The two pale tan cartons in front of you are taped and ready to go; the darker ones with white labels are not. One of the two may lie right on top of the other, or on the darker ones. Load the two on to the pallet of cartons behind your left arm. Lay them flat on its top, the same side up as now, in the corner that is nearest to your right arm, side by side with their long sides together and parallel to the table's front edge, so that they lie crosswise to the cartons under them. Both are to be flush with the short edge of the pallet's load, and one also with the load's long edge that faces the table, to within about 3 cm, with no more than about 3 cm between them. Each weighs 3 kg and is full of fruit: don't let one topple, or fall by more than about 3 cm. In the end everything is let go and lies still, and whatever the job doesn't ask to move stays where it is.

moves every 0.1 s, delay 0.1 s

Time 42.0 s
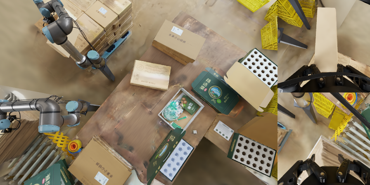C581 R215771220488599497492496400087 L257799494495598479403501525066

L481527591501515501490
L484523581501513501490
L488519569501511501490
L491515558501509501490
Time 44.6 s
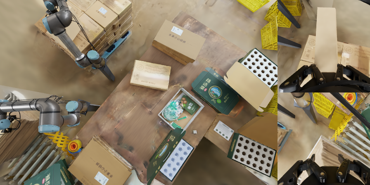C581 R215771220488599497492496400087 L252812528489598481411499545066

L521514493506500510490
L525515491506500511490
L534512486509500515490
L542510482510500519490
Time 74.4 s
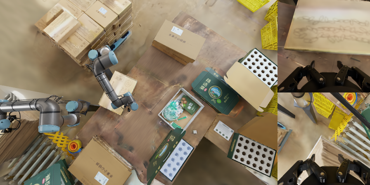C581 R215771220488599497492496400087 L473839266479597510537499593087

L473416511507510476500
L446427522513514474500
L424441532517516474500
L409459541520518475500
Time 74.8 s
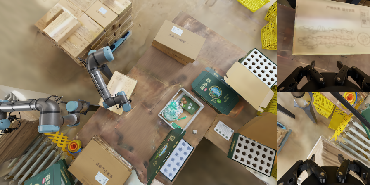C581 R215771220488599497492496400087 L465819269501598519544483588087

L400473548522520476500
L398481554522521476500
L397484558522523475500
L398482559520525474500
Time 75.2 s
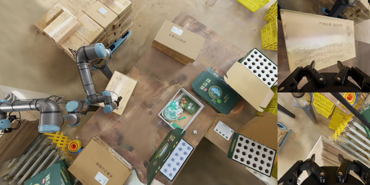C581 R215771220488599497492496400087 L444814279521592533551461577087

L399479559519527473500
L399479559516529472500
L399480559515531472500
L403492562515533471500
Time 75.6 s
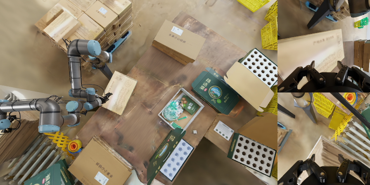C581 R215771220488599497492496400087 L419809293548579540554438557087

L407504565515536469500
L423524564516537465500
L438541561517537462500
L462559550517535458500
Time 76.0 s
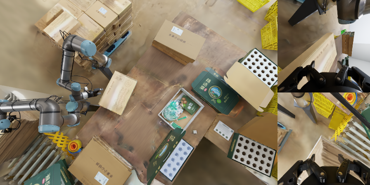C581 R215771220488599497492496400087 L396810307575558531549419532087

L481572540517534455500
L499574529515529458500
L511573521513525462500
L515559514509519470500
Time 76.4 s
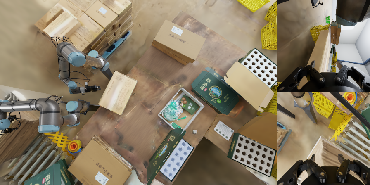C581 R215771220488599497492496400087 L389829318597519511519402507087

L516546510507514478500
L512529507504509486500
L508517504503505492500
L504509503501503496500
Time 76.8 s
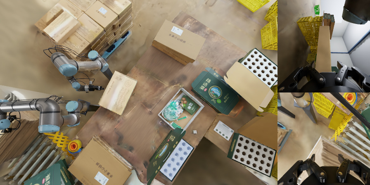C581 R215771220488599497492496400087 L393839320600502501502400500087

L502504502
L501502501
hold
hold
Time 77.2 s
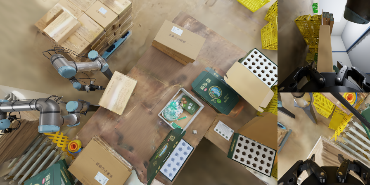C581 R215771220488599497492496400087 L393840321600500500500400500087

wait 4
L502500500
L504500500
L509501499
L514502499
L523502498
L530502498
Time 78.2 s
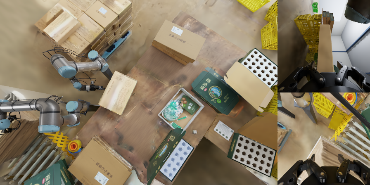C581 R215771220488599497492496400087 L395840321600500499500400500087

L537501499
L542501499
L541500500
L540500500
